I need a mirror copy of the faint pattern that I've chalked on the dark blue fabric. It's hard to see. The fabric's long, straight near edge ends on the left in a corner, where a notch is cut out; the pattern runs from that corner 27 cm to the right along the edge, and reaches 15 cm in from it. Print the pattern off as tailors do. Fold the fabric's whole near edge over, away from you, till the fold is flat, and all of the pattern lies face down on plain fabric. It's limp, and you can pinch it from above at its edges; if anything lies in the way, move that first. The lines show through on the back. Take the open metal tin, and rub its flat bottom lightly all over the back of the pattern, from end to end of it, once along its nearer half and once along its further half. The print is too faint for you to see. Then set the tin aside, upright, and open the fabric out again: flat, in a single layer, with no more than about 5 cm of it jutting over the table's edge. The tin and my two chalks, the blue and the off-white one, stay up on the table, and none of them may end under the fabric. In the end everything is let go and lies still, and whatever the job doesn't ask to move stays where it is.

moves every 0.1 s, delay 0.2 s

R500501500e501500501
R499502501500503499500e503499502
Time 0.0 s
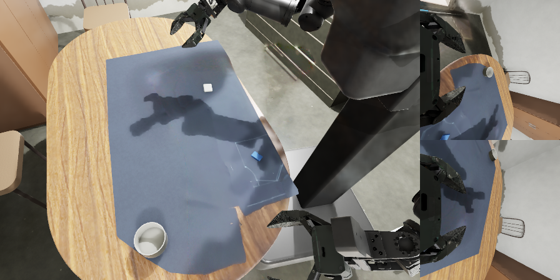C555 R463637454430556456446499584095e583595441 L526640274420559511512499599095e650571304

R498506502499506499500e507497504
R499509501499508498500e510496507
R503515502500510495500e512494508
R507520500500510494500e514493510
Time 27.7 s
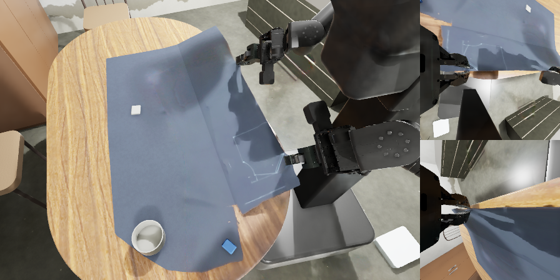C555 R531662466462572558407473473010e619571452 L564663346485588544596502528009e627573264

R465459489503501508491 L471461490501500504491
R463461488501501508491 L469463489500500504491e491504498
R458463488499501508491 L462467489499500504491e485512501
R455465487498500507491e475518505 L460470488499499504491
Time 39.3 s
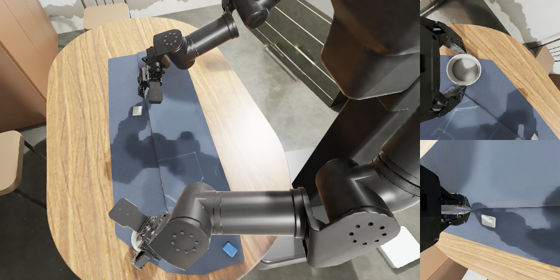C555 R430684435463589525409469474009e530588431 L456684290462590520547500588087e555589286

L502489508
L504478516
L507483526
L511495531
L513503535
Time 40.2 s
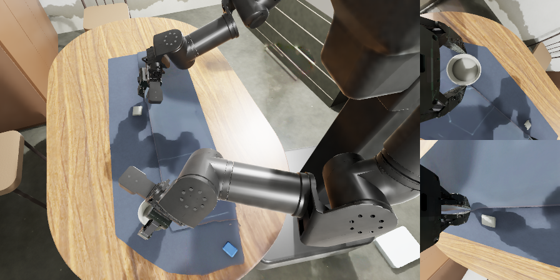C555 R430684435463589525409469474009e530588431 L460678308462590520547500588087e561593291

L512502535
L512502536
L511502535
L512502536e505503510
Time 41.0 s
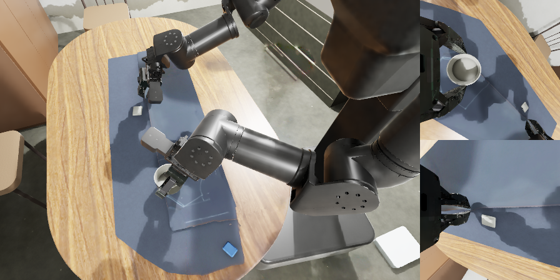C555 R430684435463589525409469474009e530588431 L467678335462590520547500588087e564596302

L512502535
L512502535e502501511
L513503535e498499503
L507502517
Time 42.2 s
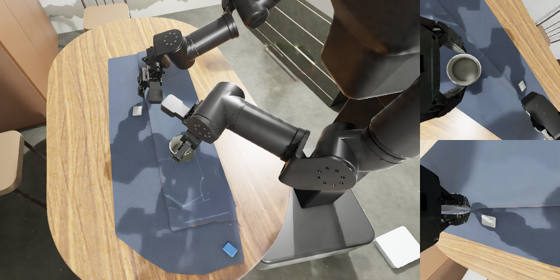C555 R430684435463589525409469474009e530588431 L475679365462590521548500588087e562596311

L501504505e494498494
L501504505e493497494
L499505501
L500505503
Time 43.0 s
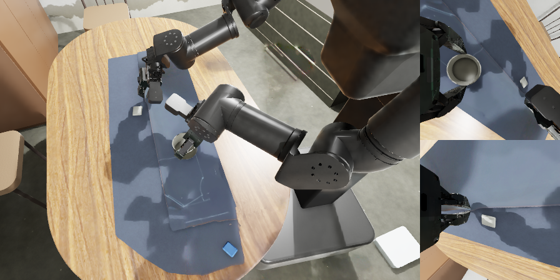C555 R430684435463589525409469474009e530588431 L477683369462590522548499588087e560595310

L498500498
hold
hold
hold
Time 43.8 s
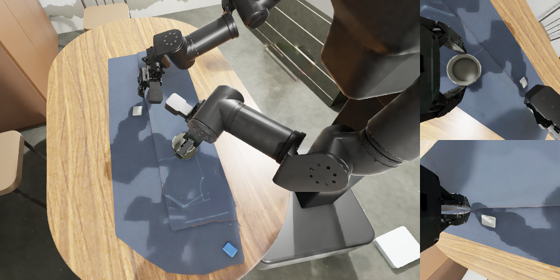C555 R430684435463589525409469474009e530588431 L477683369462590521548500588087e559595308

L507504481e502500476
L509505479e503499473
L506504472
L507503472
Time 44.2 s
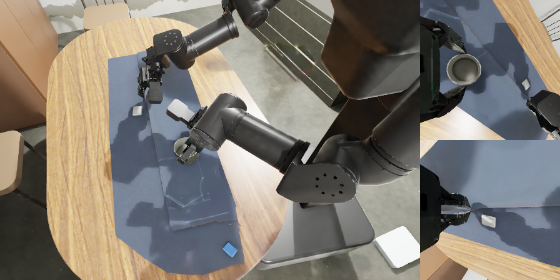C555 R430684435463589525409469474009e530588431 L478684365462590522548498588087e560595304

L511503474
L512503475
L512504474
L512504474
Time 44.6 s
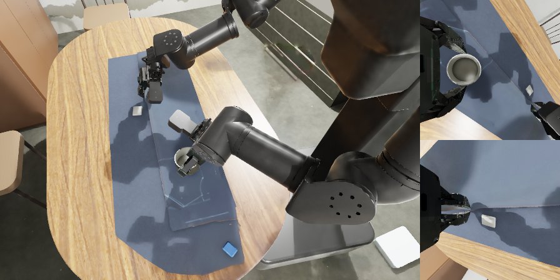C555 R430684435463589525409469474009e530588431 L480684353461590521548500588087e563595293

L512504473
L513504472
L513505472
L513505472
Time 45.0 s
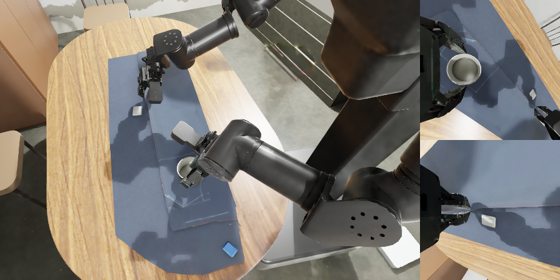C555 R430684435463589525409469474009e530588431 L483684343461589522548500588087e568594285

L515504471
L516503470
L514505472
L512506473
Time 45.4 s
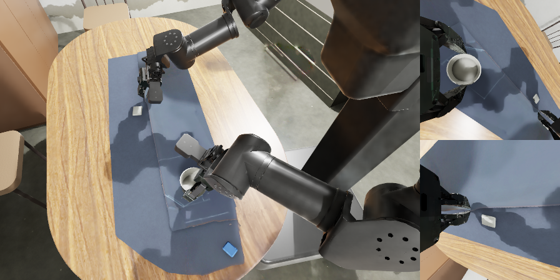C555 R430684435463589525409469474009e530588431 L487684332461589522548500588087e572592277

L513506472
L515507470
L515507470
L516507469
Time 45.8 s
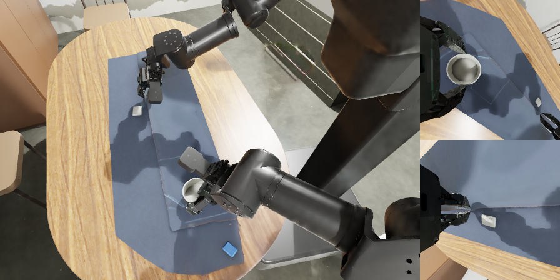C555 R430684435463589525409469474009e530588431 L489684323460589523548500587087e576589270

L516507470
L515508475
L514508479
L512507485
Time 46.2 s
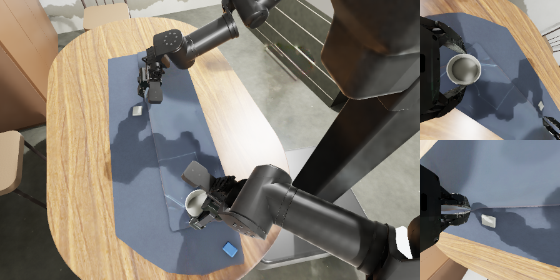C555 R430684435463589525409469474009e530588431 L492684313460589523548500587087e580586264

L512508485
L512508486
L513507485
L513506485
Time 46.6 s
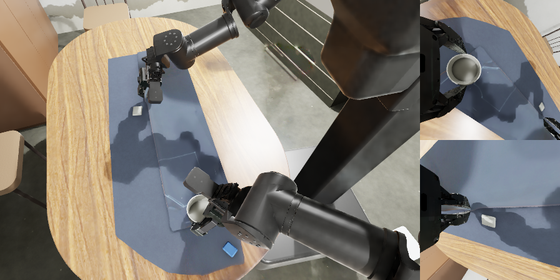C555 R430684435463589525409469474009e530588431 L493684310460589523549499587087e582584261

L512506486
L511506487
L511505488
L510505490
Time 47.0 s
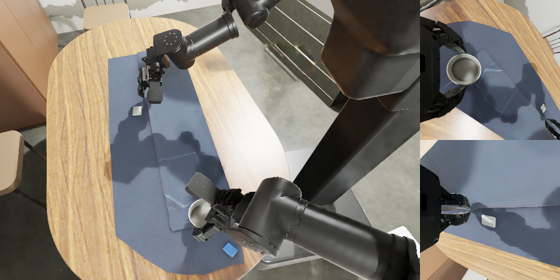C555 R430684435463589525409469474009e530588431 L495684306460589523548500587087e583583259

L508506494
L507506496
L507505496
L500500500500500500490
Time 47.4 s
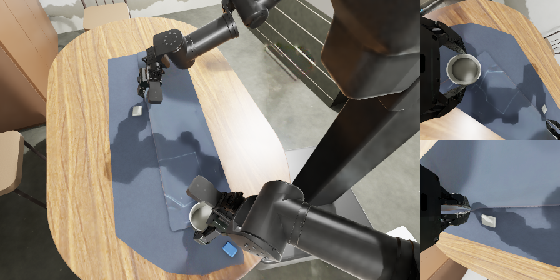C555 R430684435463589525409469474009e530588431 L496684304460589522548500588087e583582259

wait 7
L495493509
L489485519
L481487529
L473490533
L475494533
L476495533
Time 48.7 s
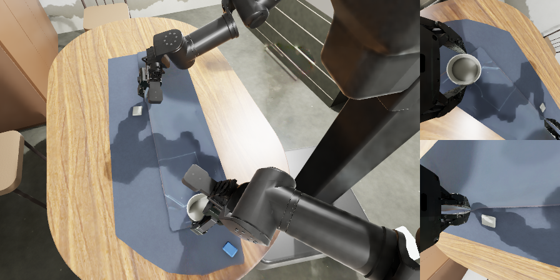C555 R430684435463589525409469474009e530588431 L492682311461590521548500588087e580585263

L475495532
L476495531
L476495532
L476496532
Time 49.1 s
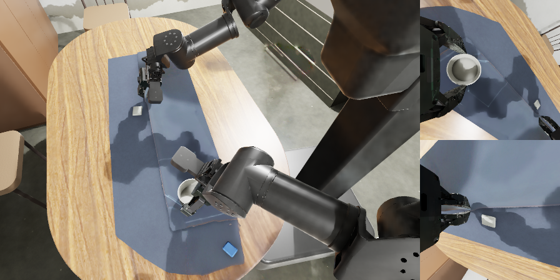C555 R430684435463589525409469474009e530588431 L485682324461590521548500588087e572589272

L476495532e481506529
L476495531e481505529
L477495534
L476495532
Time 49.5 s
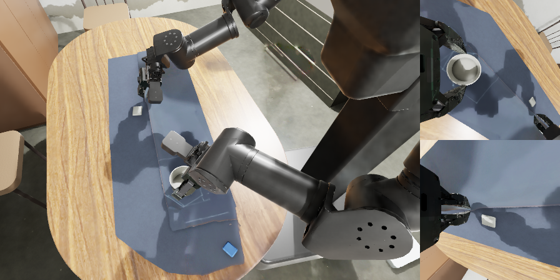C555 R430684435463589525409469474009e530588431 L477682336461590521548500588087e564592283

L476495531
L476495531
L483494519
L485495518
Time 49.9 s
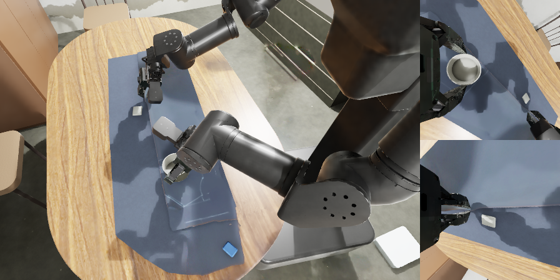C555 R430684435463589525409469474009e530588431 L470682348462590522548500588087e557592294

L484497517
L483494522e481491513
L487494513e485491504
L488498507
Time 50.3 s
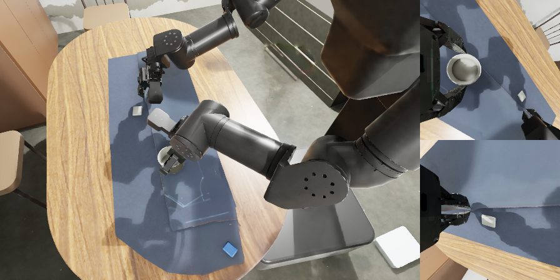C555 R430684435463589525409469474009e530588431 L466682356462590522548499588087e551590301

L489500509
L491499512500500500490
L491498510
L491497508
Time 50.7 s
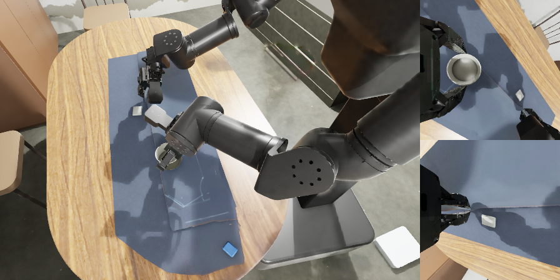C555 R430684435463589525409469474009e530588431 L463683359462590521548500588087e547588304

L491498507e488491502
L492499507e487490503
L492499504
L494499502
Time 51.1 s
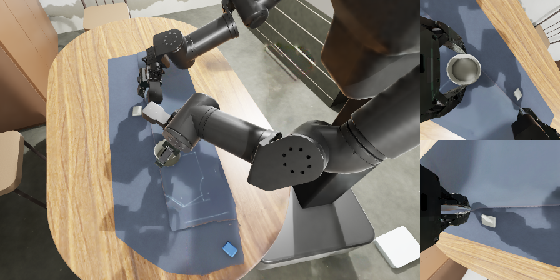C555 R430684435463589525409469474009e530588431 L461684362462590522548499588087e544586307

L496498502
L497498501
L497498501
L497498501
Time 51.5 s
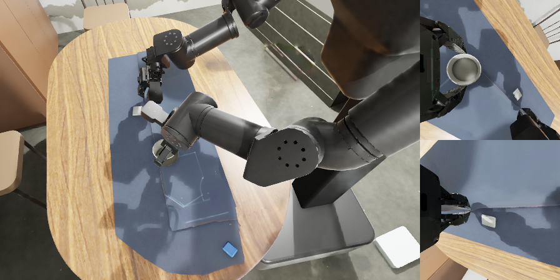C555 R430684435463589525409469474009e530588431 L460684363462590521548500588087e542585308

L498498501
L498498501
L497498501
L497498501
L499498499
L499498496
L502498490
L505499487
L506501480e503500479
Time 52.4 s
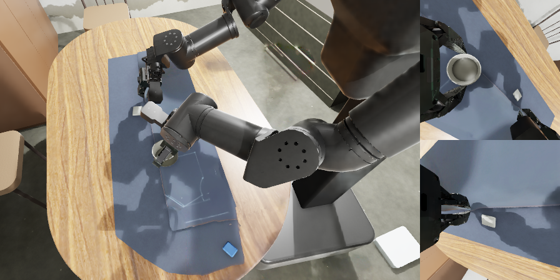C555 R430684435463589525409469474009e530588431 L460684361461590521548500588087e543585306

L507501476e504500475
L507500470
L507502470
L509502475
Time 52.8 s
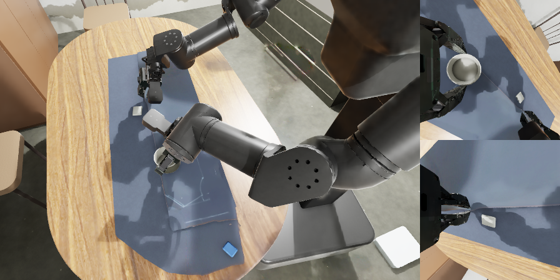C555 R430684435463589525409469474009e530588431 L462684353461590522548500588087e545586297

L510502473
L511501471
L511501471
L511503472
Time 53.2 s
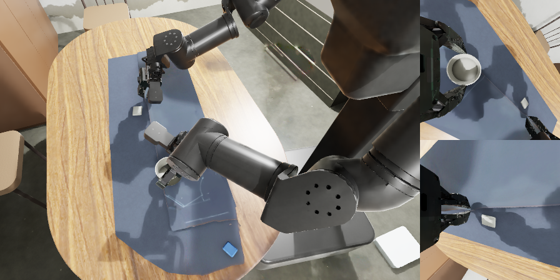C555 R430684435463589525409469474009e530588431 L465684342461589522548500588087e549586288

L510504472
L510504471
L511505469
L512506469
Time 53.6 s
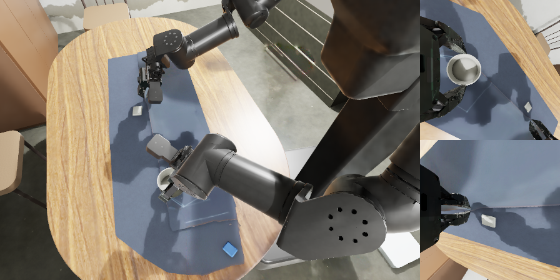C555 R430684435463589525409469474009e530588431 L468684332460589522548499588087e554585279

L514504468
L515503466
L515504467
L513505469
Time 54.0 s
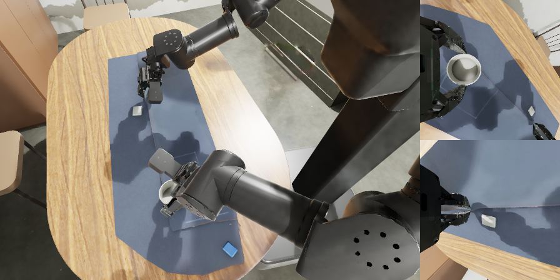C555 R430684435463589525409469474009e530588431 L471684321460589522548500588087e558583271

L513504469
L514503470e514497488
L512505474e512499492
L510505481
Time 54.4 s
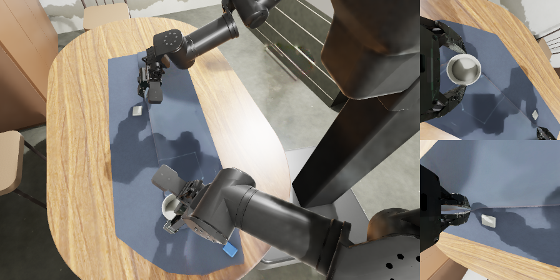C555 R430684435463589525409469474009e530588431 L475684310460589522548500588087e563581265

L508504486
L509503486
L509503487
L508503488
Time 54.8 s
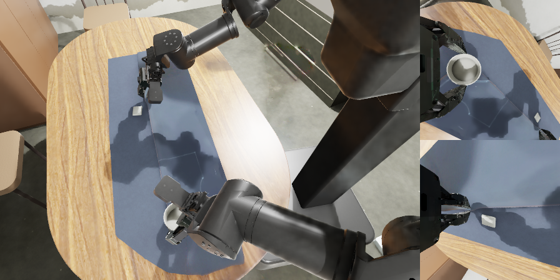C555 R430684435463589525409469474009e530588431 L477684304460589522548500588087e566580262

L507503490
L506503490
L506503489
L506503489
